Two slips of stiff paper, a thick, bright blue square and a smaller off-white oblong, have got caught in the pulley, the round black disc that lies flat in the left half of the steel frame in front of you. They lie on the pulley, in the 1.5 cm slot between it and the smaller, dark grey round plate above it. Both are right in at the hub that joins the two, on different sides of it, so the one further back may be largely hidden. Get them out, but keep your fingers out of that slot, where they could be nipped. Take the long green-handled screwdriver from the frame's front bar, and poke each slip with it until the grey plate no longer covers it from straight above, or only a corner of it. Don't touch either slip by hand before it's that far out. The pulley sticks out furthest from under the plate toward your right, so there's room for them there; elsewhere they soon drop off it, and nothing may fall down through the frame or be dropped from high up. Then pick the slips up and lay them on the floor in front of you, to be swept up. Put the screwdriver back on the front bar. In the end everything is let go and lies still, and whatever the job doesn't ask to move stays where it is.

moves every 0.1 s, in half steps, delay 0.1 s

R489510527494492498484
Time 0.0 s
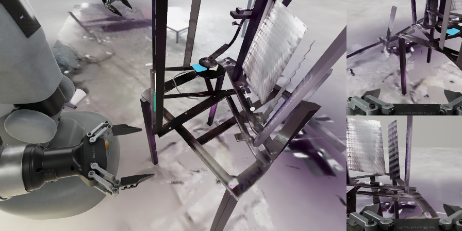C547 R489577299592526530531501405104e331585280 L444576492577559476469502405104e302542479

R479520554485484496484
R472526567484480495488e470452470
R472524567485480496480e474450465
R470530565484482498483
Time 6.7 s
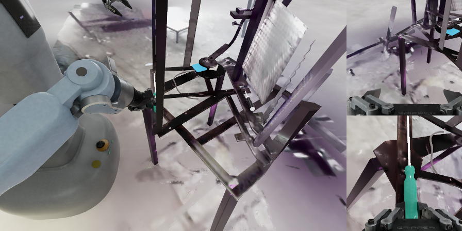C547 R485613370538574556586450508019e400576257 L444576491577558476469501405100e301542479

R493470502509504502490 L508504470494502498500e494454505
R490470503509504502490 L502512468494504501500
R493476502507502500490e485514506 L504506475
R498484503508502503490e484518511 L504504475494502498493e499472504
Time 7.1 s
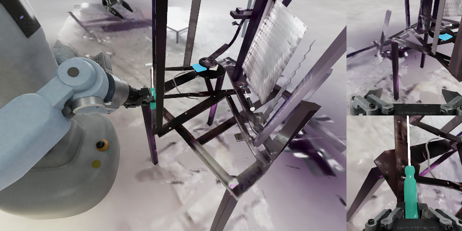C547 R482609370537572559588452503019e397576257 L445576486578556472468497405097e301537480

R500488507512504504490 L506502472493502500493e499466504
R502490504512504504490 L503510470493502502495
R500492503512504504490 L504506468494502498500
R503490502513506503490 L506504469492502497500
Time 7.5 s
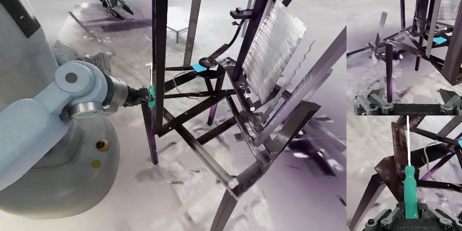C547 R481608371536569563590456497019e393579258 L446577480578554469467493406091e301533480

R503492502510504503490 L504502475494502498500e501478506
R503492502510504503490 L505502476496502499493e502472507
R502490504512504504490 L505508471494502501493
R501492506512504504490 L507504468494502498495
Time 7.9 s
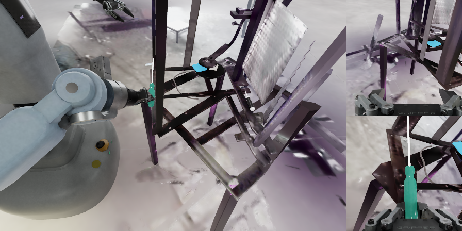C547 R481607371535565567591460491019e390581259 L447578475579551466466490407088e301531481

R505490504512504504490 L507504468492502497500
R503490502512504504490 L507502468492502497500
R504492501509504502490 L505502474494502498500e504492505
R502492504510504503490 L505502474494502498493e505490506
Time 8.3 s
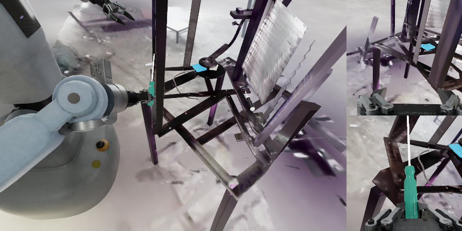C547 R480606372535561571592465485019e386583260 L449578470579548463465486407085e301532481

R502490504512504504490 L503506472496502499493
R503490502512506504490 L504504468494504498495
R503490502512506504490 L507502468492504497500
R502492504512504504490 L507502468492502497500
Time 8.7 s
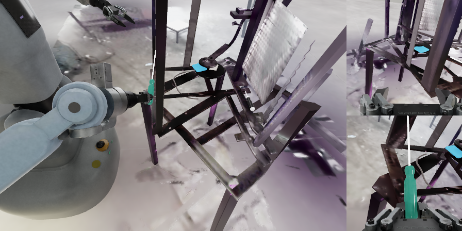C547 R480605373534557575593470480019e383585261 L450579464579545459463483409079e302531482

R503492502509504502490 L505502474
R503492502509504502490 L505502474494502498492
R502490504512504504490 L506502472494502498492
R503490502512506504490 L506502469493502500495
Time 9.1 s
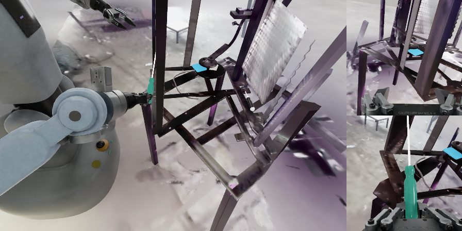C547 R479604373534553578594475476019e380587263 L451580459580542457462479410074e303532483

R503490502512506504490 L507500468491502498500
R502490504512506504490 L507502468492502497500
R504492501510504503490 L505502474494502498500
R503492502510504503490e490498497 L505502474494502498493
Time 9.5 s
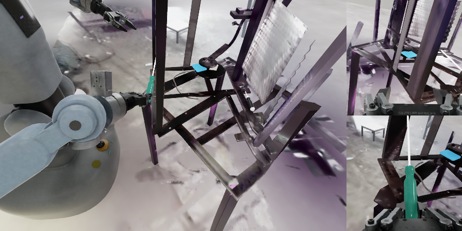C547 R479603374535548580594481470019e377589265 L452580453580539454461475411071e304534484

R503492502510506503490e490498497 L506502472494502498493
R500494503512504504490 L507502468494504498495
R502492504512504504490 L507502468494504498500
R503492502512506504490 L506502469492502497500
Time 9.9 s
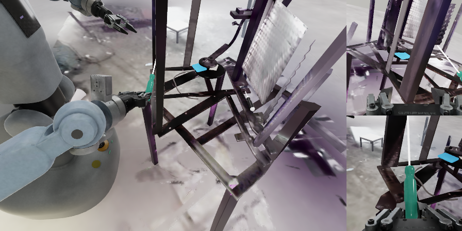C547 R479603375536543583593488466019e374589266 L453581448579536451459472413065e306535486

R503492502510504503490 L505500476494502498500
R503492502510504503490e491498498 L507502475494502498493
R503490502510506503490e491496496 L508502470494502498493
R500496503509504504490 L506502469494502498495
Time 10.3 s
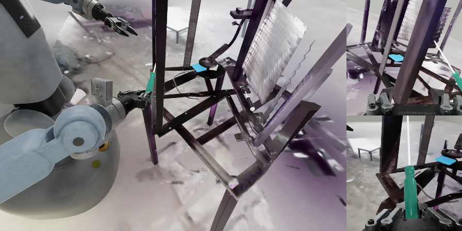C547 R479602375537538585592494462019e371591267 L455582443580533449458469415062e308536488

R501494506512504504490 L506502469492502497500
R502492504512506504490 L507502468492502497500
R503492502510504503490 L507502475
R503490502510504503490e494498498 L507502475494502498493
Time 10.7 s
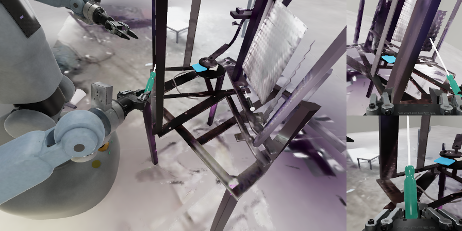C547 R478601377538533586592501460019e369592269 L456582438580529447457466416059e310538490

R505490504512506504490e491498498 L506502472494502498493
R501496506512504504490 L508504470493502500495
R501494506512504504490 L509500469492502497500
R502494504511506506490 L508500470492502497500
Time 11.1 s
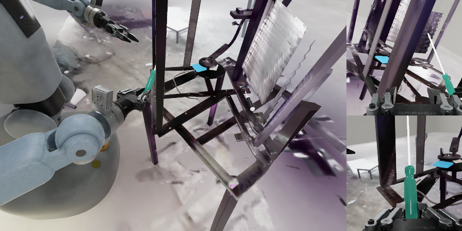C547 R478600378539527588590508457019e367592269 L458583432579526445455463419052e313539493

R504492501510506503490 L505504476
R503492502510504503490e494498498 L507502478496502499500
R505492504510504503490e497498498 L508500473494502498500
R504494505509504504490 L509502472494502498500
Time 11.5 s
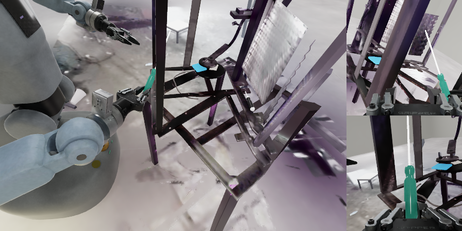C547 R478599378541522588588514455019e364593271 L459583427579522443454460421052e317541496

R502492507514506505490 L509504472494502498500
R502494507514506505490 L511504473494502498500e524520511
R503494502509504504490e493500502 L507504478494502498500e517518508
R504492501509504502490e496498499 L509502479494502498493
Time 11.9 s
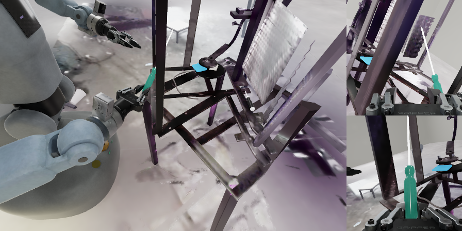C547 R478599380543517589586522454019e362594274 L461584421579518441452458423052e322544499

R504492505510506503490 L511504476496502499493
R502494507511506506490 L511502473494502498495
R501494506512504504490 L509502472494502498500
R502494504514506505490 L511506473494502498500
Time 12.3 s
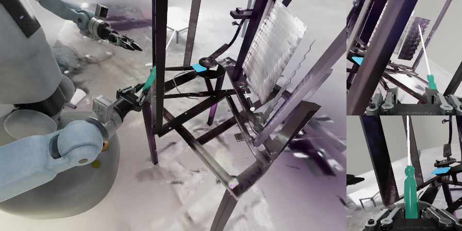C547 R478598381545512588584528453019e360595275 L463584416578515439451455425046e327546501

R503494502509504504490 L509502479
R503492502510504503490e494502505 L510504480496500499500
R505492504512506504490 L511502476494502498500
R502496507511506506490 L511504473494502498500
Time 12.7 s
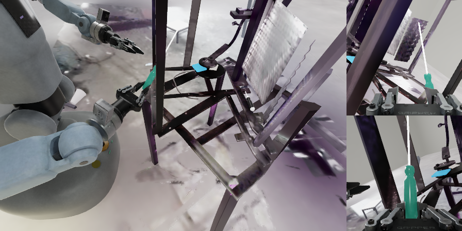C547 R478597382547507588581535454019e357596278 L465584412578512438450453428046e333550503

R504492505512506504490 L512502474494502498500
R502492504512506504490 L511502473492502497500
R502494504509504504490 L510502480e507536488
R502494504509504504490 L510502480496500499493
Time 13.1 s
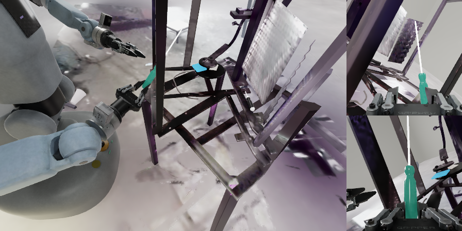C547 R478597383550503587578542454019e355597281 L467585406577508437448451430046e337556503

R505494504512506504490 L513502477494502498493
R502494504512506504490 L511502476494502498495
R502494504509504504490 L511504479494500498500
R502494504509504504490 L509502479496500499500
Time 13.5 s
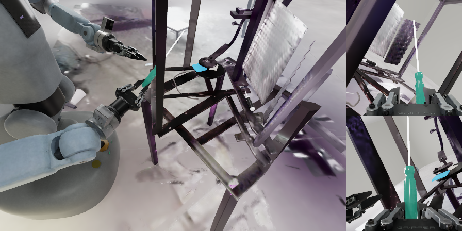C547 R478596384552498585575549455019e352599285 L469585401577504436447449433040e339563500

R503494502510504503490 L509504482496502499500
R503496502508504503490 L507502485
R503494502506504502490 L507504488497500500500
R500494503506502502490 L507502488496500499500
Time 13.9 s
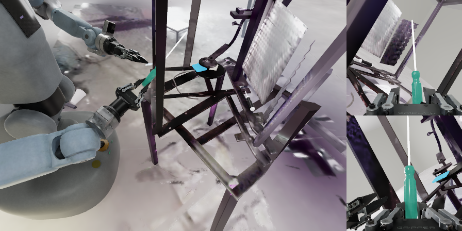C547 R478596385554495584572553456019e350599287 L470586398576502435446447435039e340569497

R500492503507502500490 L507502488
R503494502506504502490 L506502489
R502496501506504502490 L506502489497500500500
R502494501 L504502491
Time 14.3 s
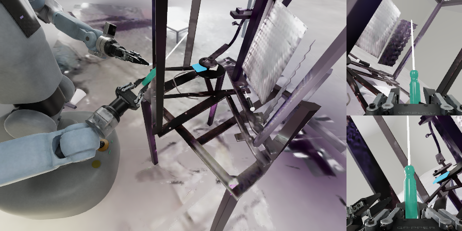C547 R478596385556493583570557457019e349600289 L471586395576500435445446436039e341572495

R502492501504502501490 L504502491498502499500
R502492501 L504502491
R502494501504502501490 L504504491497500500500e499518484
R503494502504502501490 L503502490e498518483
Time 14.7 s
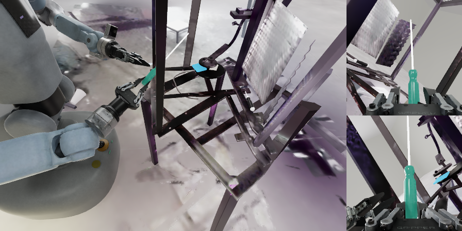C547 R478595386556492582569558458019e348600291 L472586394576499435445446437039e342575494

R503496502504502501490 L504502491498500499500
R503496500504504501490 L504502491498500499500
R503494500506504502490 L503502492497502500500
R502494501506502502490 L503502492
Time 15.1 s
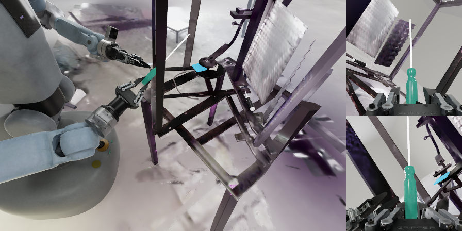C547 R478595386558491581568561459019e347600292 L473586392575497434444445438039e342578491

R503494500e502498494 L506502492498500499500
R503496500e503498492 L502502494
R503496500
R504494498
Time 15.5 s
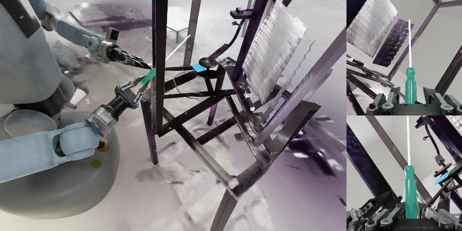C547 R478595387558490581567562460019e347600292 L473586390575496434444444439039e343580490

R504496498
R503496500
hold
hold
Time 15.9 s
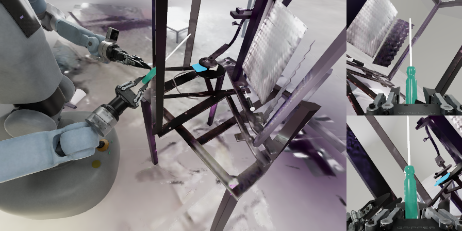C547 R478595387558489581567562460019e347600292 L473586390575496434444444439039e343580490

hold
L506500495
L511500489
L513500487
L511500489
L510500490
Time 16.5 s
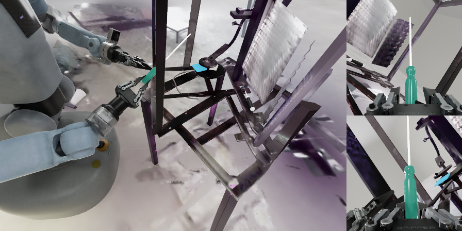C547 R478594387558489581567562460019e347600292 L475586388575496434444444439039e344582489

L508500493
L508500493499500502493
L508500493499500502493
L508500493500500500495
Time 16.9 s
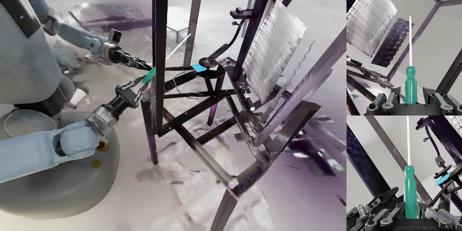C547 R478594387558489581567562460019e347600292 L477586387575496434444444439036e346584487

L509500494
L509500494
L509500494
L508500493
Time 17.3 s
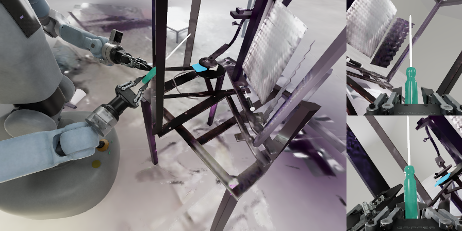C547 R478594387558489581567562460019e347600292 L478586386575496434444444439033e347586486

L506500495
L506500495
L506500495
L506500495
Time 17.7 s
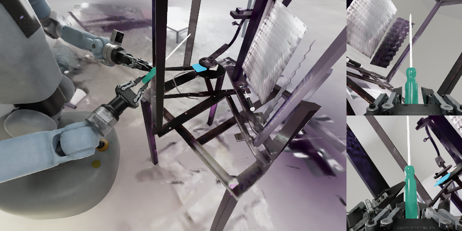C547 R478594387558489581567562460019e347600292 L479586384575496434444444439033e349587485

L506500495
L504502498500500500467
L503500500500500500467
L503500500502500501479
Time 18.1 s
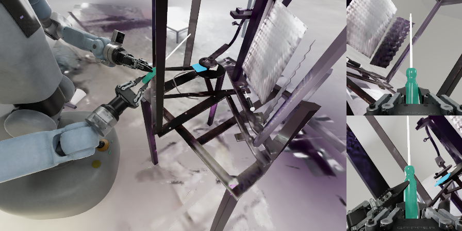C547 R478594387558489581567562460019e347600292 L480586384575496434444444439020e350588484

L501500498500500500482
L500500500500500500482
L500500500500500500482
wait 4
R498500499500500500528
R498500499500500500528
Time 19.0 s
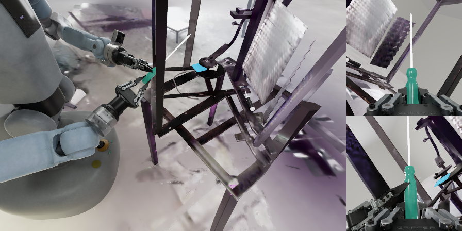C547 R478594387558489581567562460021e347600292 L481586384575496434444444439018e350588484

R500502500500502500523
R501504498500502500507
hold
hold
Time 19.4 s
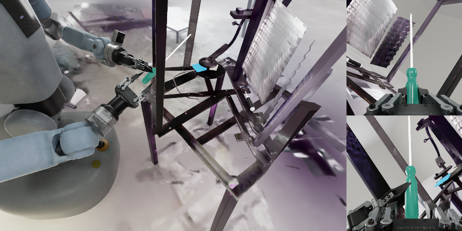C547 R478594386559489580567562459046e347600292 L481586384575496434444444439018e349588485

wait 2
R496502492 L494498511503500500490
R492502484 L487500520505500496490
R490500477498498499500 L485498526508500493490
R490498477 L485502526509500494490
R491500478497500498500 L486500525508500496490
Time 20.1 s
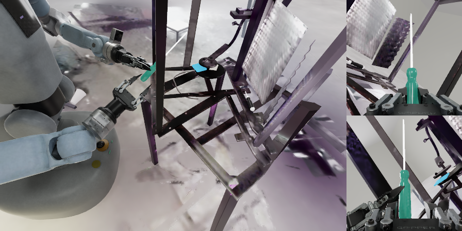C547 R476595384558489581568562460046e345599290 L478586388575497434443448437018e347584488

R490500480 L485498523506500495490
R489498479 L483498525508500493490
R493498487 L491502516
R497496485496500499500 L491500516504500498490
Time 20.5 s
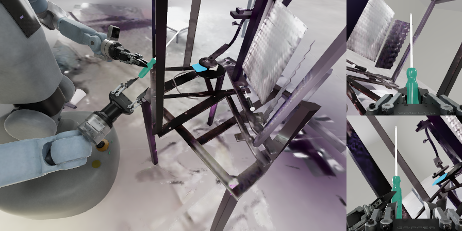C547 R474595380558490581568561459046e343596287 L475587392575498434441454434018e345578492

R497492480 L487498520506500495490
R497494478 L486500525508500496490
R494496478497500498500 L485500526508500496490
R494496478 L485498526508500493490e478474509
